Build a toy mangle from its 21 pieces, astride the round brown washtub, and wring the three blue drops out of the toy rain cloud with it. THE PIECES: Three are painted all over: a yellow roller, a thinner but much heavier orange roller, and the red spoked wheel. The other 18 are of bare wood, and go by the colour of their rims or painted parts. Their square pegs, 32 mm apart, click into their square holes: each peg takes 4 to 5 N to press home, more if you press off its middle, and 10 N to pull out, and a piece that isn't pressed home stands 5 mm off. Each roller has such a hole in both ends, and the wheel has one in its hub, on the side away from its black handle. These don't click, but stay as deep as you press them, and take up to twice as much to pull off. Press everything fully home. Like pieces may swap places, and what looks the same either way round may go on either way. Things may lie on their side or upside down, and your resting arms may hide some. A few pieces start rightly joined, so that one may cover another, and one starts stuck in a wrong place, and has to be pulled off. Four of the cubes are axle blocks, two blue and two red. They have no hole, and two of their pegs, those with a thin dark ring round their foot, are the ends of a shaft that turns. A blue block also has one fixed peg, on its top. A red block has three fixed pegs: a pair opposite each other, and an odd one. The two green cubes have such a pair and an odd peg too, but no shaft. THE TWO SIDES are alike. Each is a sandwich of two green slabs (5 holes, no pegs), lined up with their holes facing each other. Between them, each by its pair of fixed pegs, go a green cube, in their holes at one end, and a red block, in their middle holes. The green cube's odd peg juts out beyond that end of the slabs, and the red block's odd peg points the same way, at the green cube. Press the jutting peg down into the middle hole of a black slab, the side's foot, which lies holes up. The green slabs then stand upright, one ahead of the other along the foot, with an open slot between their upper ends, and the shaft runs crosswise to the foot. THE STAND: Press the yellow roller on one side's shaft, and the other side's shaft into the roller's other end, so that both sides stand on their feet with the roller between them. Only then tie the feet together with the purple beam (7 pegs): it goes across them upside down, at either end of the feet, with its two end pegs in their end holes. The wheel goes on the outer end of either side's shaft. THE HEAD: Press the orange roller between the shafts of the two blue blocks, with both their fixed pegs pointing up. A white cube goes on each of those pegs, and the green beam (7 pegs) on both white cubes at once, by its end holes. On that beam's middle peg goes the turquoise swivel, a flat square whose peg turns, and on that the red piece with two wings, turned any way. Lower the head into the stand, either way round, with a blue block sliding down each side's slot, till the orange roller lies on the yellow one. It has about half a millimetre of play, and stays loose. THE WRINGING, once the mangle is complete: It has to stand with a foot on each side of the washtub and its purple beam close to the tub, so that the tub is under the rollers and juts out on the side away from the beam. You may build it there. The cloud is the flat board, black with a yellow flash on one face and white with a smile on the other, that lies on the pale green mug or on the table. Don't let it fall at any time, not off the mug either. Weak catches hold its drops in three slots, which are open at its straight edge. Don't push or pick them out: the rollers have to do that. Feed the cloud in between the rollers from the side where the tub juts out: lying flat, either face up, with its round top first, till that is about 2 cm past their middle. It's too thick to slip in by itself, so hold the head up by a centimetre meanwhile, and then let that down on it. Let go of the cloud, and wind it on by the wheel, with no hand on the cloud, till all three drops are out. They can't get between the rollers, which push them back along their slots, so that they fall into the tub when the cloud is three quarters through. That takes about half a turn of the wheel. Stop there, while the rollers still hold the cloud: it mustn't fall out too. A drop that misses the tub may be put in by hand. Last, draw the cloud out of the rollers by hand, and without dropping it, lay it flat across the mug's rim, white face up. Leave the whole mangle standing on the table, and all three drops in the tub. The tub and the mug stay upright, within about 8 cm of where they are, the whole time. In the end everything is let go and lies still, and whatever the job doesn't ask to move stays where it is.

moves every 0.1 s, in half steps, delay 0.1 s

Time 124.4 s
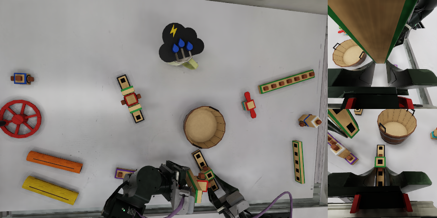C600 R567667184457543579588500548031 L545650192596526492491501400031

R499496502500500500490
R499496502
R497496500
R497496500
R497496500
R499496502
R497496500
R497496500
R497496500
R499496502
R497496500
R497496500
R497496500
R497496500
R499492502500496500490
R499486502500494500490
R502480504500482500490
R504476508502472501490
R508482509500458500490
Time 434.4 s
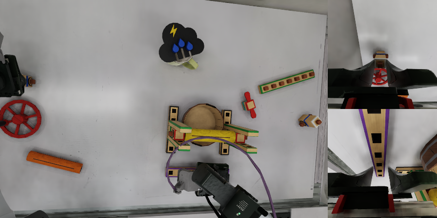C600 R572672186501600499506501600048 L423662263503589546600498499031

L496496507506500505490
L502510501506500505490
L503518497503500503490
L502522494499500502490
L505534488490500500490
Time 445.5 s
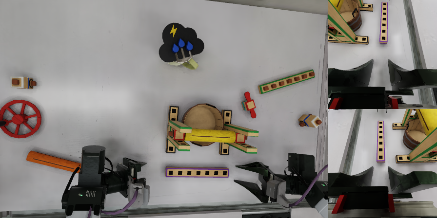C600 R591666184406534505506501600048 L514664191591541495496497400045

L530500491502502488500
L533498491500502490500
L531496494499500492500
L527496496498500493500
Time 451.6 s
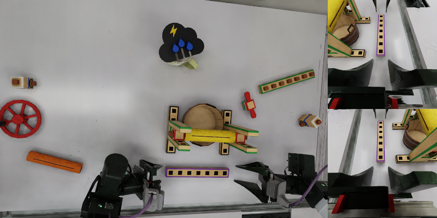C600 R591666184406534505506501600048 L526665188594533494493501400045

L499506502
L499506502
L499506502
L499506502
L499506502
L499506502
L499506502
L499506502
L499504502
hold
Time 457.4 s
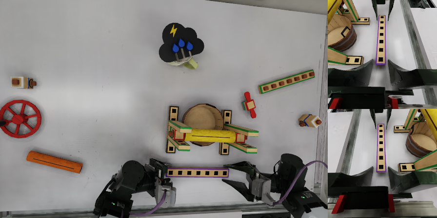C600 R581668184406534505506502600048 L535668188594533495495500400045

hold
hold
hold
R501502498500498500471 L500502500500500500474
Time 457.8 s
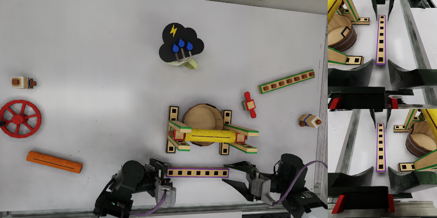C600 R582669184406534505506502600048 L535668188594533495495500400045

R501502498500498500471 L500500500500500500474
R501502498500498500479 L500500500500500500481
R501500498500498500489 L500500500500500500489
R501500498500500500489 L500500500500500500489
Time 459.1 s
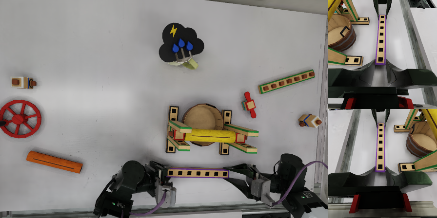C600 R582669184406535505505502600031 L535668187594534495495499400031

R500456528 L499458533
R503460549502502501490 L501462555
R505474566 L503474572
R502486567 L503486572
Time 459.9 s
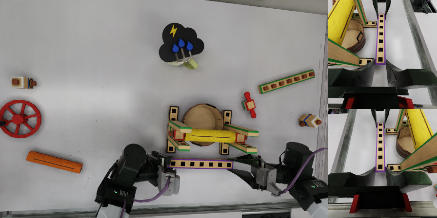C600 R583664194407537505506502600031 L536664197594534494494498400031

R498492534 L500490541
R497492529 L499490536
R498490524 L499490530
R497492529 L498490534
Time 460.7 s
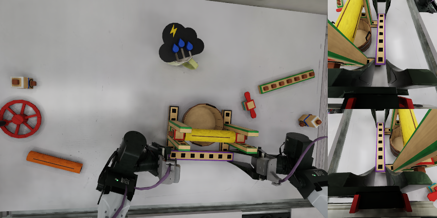C600 R583664201407537505506502600031 L536665204594534494494498400031

R497492523 L498492527
R496492520 L498492524
R498492519 L497492523
R498492519 L497492523
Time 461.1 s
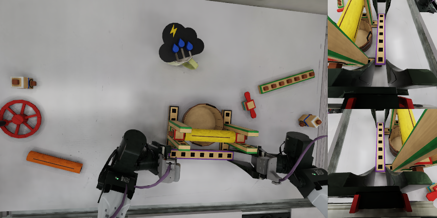C600 R583664201407537505506502600031 L536665205594534494494498400031

R496492517 L497492523
R496492517 L498492522
R496492517 L498492522
R496492517 L498492522
R497492516 L498492519
R496492515 L496492517
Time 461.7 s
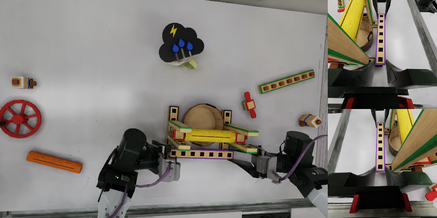C600 R583664202407537505506502600031 L536665205594534494494498400031

R497492510 L499492514
R498492509 L499492514
R498492509 L497492513
R498492509 L497492513
R496492507 L497492513
R496492507 L497492513
R496492507 L497492513
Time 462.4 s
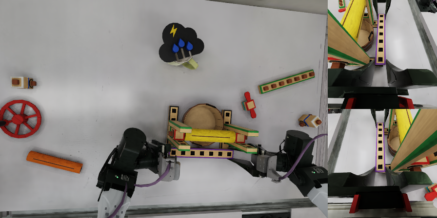C600 R583664203407536505506502600031 L536665206594534494494499400031

R498492506 L498492512
R498492506 L498492509
R497492503 L499494507
R499494502 L498494506
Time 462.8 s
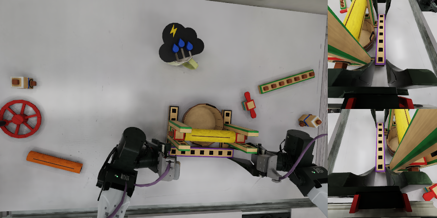C600 R583664204407536506506500600031 L536664207594534495494500400031

R497494500 L499494504
R497494500 L499494504
R497494500 L499494504
R497494500 L499494504
R497494500 L499494504
R498494499 L499496504
R498494499 L499496504
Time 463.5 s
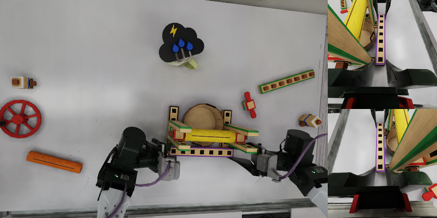C600 R583664204407536506506500600031 L536664207594534495494500400031

R498494499 L500496503
R498494499 L500496503
R498494499 L500496503
R498496499 L500498503
R498498499 L500500503498498499490
R496500499495498503490
R493500496495498503490 L499500504
R493500496495498503490
R495500493 L500500503
R497502495 L500500503498500499490
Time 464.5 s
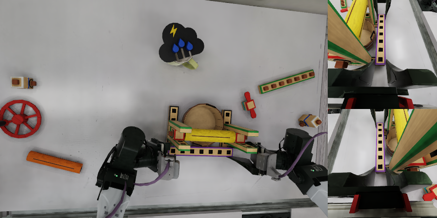C600 R582664204407536505506501600031 L536665207594534495495499400031

R497502495493500502490 L500502503
R498504493494500501490 L500504503497500500490
R499506492494500501490 L500506500
R499506492493500499490 L500506500496498502490
R500508490494500498490 L498508499
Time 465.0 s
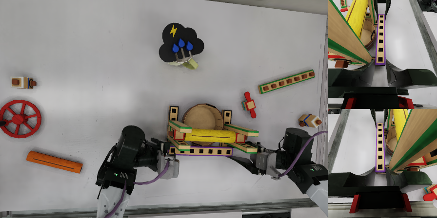C600 R582665205407535505506502600031 L536665207594534495495499400031

R500510490494500498490 L498510499
R502512488493500496490 L497512497496498505490
R502512488493500496490 L497510497496498505490
R502512488493500496490 L497510497496498505490
R502512488493500496490 L497510497496496505490
R502512488493500496490 L497510497496496505490
R502510488493500496490 L497510497496496505490
R502510491494500498490 L497510497496498505490
R504510493 L497510497496498505490
R504510493 L497510497496498505490
R502510491 L497510497496498505490
R502510491 L498512496496498505490
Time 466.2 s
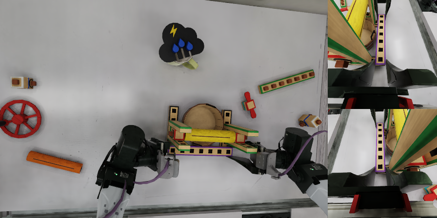C600 R582665205407535505506502600031 L535665207594534495495498400031

R502510491 L498510496
R502510491 L497510497
R502510491 L497510497
R502510491 L497512497
R502510491 L498512496496498505490
R502504491498500496490 L503506497497498503490
R501500493500500497490 L507500495500500503490
R502500491 L508500496
R503500490 L508500496
R503500490 L508500496
R503500490 L508500496
R503500490 L508500496
R503502490 L508500496
R503504490 L507502495
R503506490499500494490 L505504497
R505508488498500493490 L504506495499498504490
R505510488498500493490 L505508494
R506512489496502492490 L501510496498498506490
R508514491496502492490 L497512497496496507490
R508514491496502492490 L498512496496496507490
R508514491496502492490 L498512496496496507490
R508514491496502492490 L498512496496496507490
R506514489496502492490 L498512496496496507490
R508512491496502492490 L498512496496496507490
R508512491496502492490 L498512496498496506490
R508512491496502492490 L498510496498496506490
R508512491496502492490 L498510496498496506490
R508512491496502492490 L497510497498496506490
R508512491496502492490 L497510497498496506490
R506512489496502492490 L495510496498496506490
R506510489497500495490 L495510496498496506490
R505510491497500495490 L497510495496496505490
R504510493497500495490 L495508496496496505490
R504510493497500495490 L495508496496496505490
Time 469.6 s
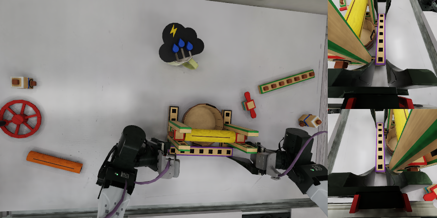C600 R583665204407536505506502600031 L536665207594535495495498400031

R504510493497500495490 L495508496496496505490
R504510493497500495490 L495508496496496505490
R504510493497500495490 L495508496496496505490
R504510493497500495490 L495508496496496505490
R504510493497500495490 L495508496
R504510493 L495506496
R503508497 L494504501
R501504498 L496500502
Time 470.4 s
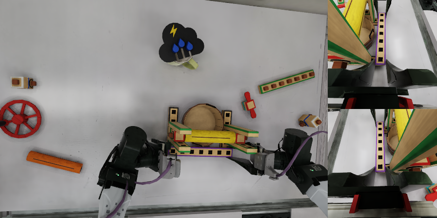C600 R583666204408538505506503600031 L536666207593536495495497400031

R501504498 L496500502
R501504498 L496500502
R501504496 L496500502
R501504498 L496500502
R501504498 L496500502
R501504498 L496500502
R501504498 L496500502
R501504498 L496500502
L496500502
R501508498497500500490 L500506500499500502490
R500514500494500501490 L504510498497502500490
R503522497493502496490 L501518496495502503490
R507528495491502492490 L498524493492500506490
R513542490487504487490 L490538490490496512490
R520556485485504480490 L484554485485494519490
R529572477482506472490 L475568480480492525490
R537586471478508464490 L468584473475488531490
R544596466473508460490 L463592470474488535490
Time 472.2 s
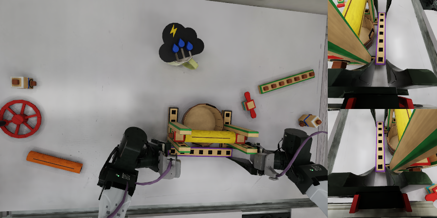C600 R583666204408538504506502600031 L536666206593537495496497400031

R549602462471508456490 L458600466471486538490
R549602462471510456490 L458596466472486537490
R548600464471510456490 L458594466472486537490
R534576474477508468490 L471570476478490526490
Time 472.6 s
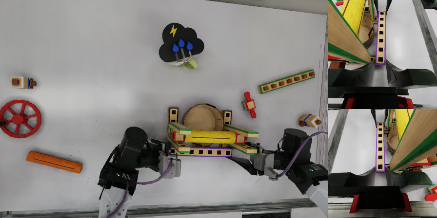C600 R583666204408538504505502600031 L536667206593538495496496400031

R521554484482506480490 L483546486486494517490
R515542489486504486490 L491532492490498510490
R508530494488504493490 L498518496493500505490
R504520495490502497490 L501510498497502500490
R500510500492502501490 L506500502500504497490
R500512500492502501490 L504500501
R500512500493502499490 L504502498
R500512500493502499490 L506502499
R500512500493502499490 L506502499
R500512500493502499490 L506502499
R500512500492502501490 L504502498
R500512500493502499490 L504502498
R500512500493502499490 L506502499
R500512500493502499490 L506502499
R502512501493502499490 L506502499
R502512501493502499490 L506502499
R500512500493502499490 L506502499
R500512500493502499490 L504502498
R500512500492502501490 L503500500498502499490
R501514498493502499490 L501500498500500500490
R505522497491502495490 L504498498501502498490
R509532495489504491490 L508494496
R518542491486506486490 L511490496502504494490
R526554490482508480490 L514486493504506493490
R531566484480508474490 L514486493504506493490
R538578479477510468490 L512488495504506493490
R546590473475510461490 L512488495502506494490
R552602468471512456490 L514488496502506494490
R556608463470512452490 L512488495502506494490
R561614460468512448490 L512488495502506494490
R560612461469512449490 L512488495502506494490
R560610461469512449490 L512488495502506494490
R547588471476510460490 L514488496502506494490
R538572479480510468490 L512488495502506494490
R531562484482508475490 L511488496502504494490
R524556486484508479490 L507490501504502495490
R519548490486506483490 L504492501
R515542491486504486490 L503492503
R512536492486504489490 L503494503503500497490
R512536492486504489490 L504494501
R508530494489504491490 L503496503
R507526495489502494490 L502498501501500498490
R503520497490502497490 L500498503
R501516498491502498490 L497502503502498501490
R498514499493502499490 L497502503
R498514499493502499490 L497502503
R501514498493502499490 L497502503
R503514500493502499490 L497500503
R501514498493502499490
R500514497493502499490
R501514498493502499490
R501514498493502499490
R501514498493502499490
R500514497493502499490
R500514497493502499490
R501514498493502499490
R501514498493502499490
R501514498493502499490
R503512500493502505490
R504510501497502510490
R504506501499502514490
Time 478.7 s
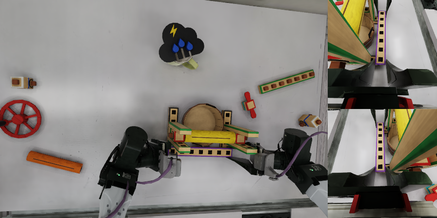C600 R583666204407538504505502600031 L536667206592538495496496400031

R502502501502502520490
R503498500505502522490
R503494503507502526490
R502492501505500522490
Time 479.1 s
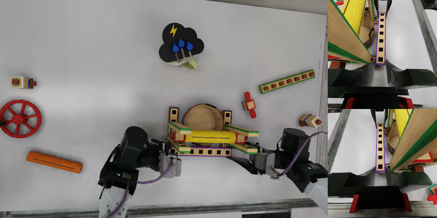C600 R583667204406533505506502600031 L536667206593538495496496400031

R502494501504500517490
R502494501504500514490
R502494501504500511490
R502494501504500511490
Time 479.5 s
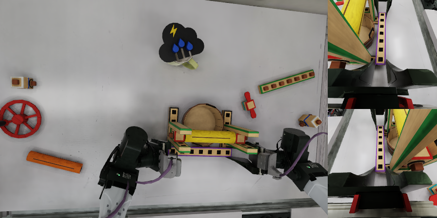C600 R583667203405530505506502600031 L536667206593538495496496400031

R502494501504500511490
R502494501504500511490
R502494501504500511490
R502494501504500511490
R502494501504500511490
R502494501504500508490
R502494501504500508490
R502494501502500507490
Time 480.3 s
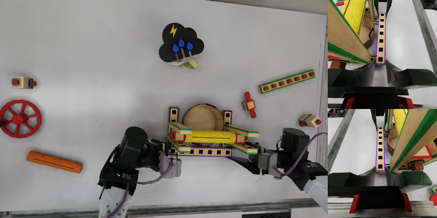C600 R583667203404528505505502600031 L536667206593537495496496400031

R502494501502500507490
R502494501502500507490
R502494501502500507490 L499502502499500492490
R502494501502500507490 L499500502501500483490
R500498500502500504490 L499498502502500476490
R497504500500500500490 L500496503500500472490
R500512497498500496490 L497506500495500481490
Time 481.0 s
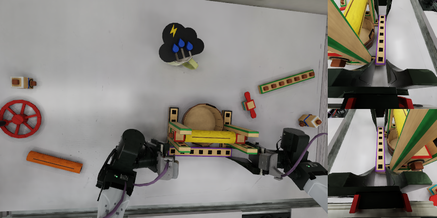C600 R583667203404527505505501600031 L536667206595532496496499400031

R504518495496502492490 L496512499490498490490
R509534492491502485490 L491526495484494500490
R516548487489504478490 L486542489480490509490
R521562481484506472490 L480558484472488516490
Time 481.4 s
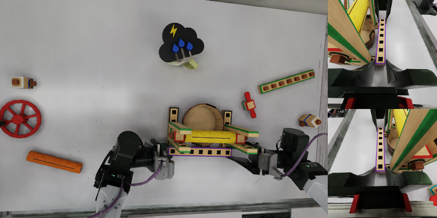C600 R583667203404527505505501600031 L536667206596526497497500400031

R529574474481506464490 L474572478467484522490
R534582471477508458490 L469580475463482526490
R538592466476508454490 L464590471460480530490
R538590466476508454490 L464588471460480530490
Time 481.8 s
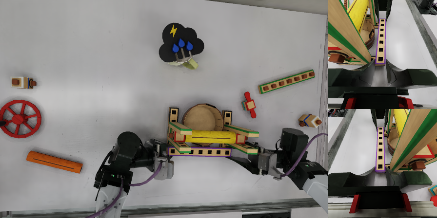C600 R583667203404527505505500600031 L536667206596526497497500400031

R538590469476508454490 L464588471460480530490
R526564480484506466490 L476564483468486520490
R515540489489504478490 L486538491478492511490
R509528492491504485490 L491524495485494506490
R504514495494502492490 L497510500489498501490
R500504497497502495490 L499500502491500498490
R497494500500500500490 L502492504494502495490
R497494500 L502492504494502495490
R497496500 L502492504494502495490
L502492504494502495490
L502494504495502496490
L502494504495502496490
L502494504495502496490
L502494504
L502494504
L502494504
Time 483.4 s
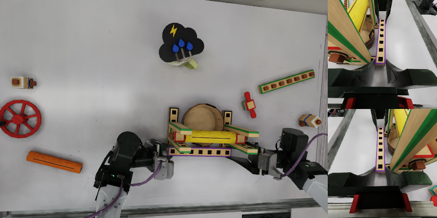C600 R583667203404527505505500600031 L536667206597526497497500400031

L502494504
L502494504
L502494504
L502494504
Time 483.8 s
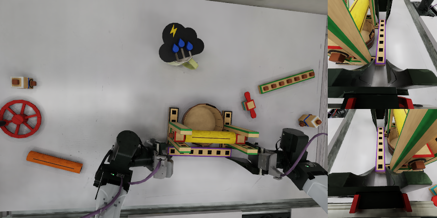C600 R583667203404527505505502600031 L536667206597525496496498400031

L502494504
L502494504
L502494504
R502500501500500500514 L503498500500500500514
R501500498500500500508 L504500498500500500508
